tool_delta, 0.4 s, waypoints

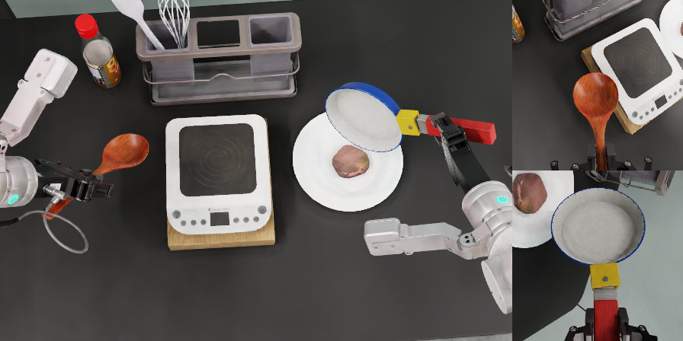R 246 835 353, -16 51 85, -35 -83 43, 26. L -217 843 290, 36 88 32, 88 -20 -43, 11. Camera 1028, 0 94 34, 100 0 0

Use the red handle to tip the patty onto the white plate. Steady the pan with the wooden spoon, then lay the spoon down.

R524526504530520537474 L500500500500500500489
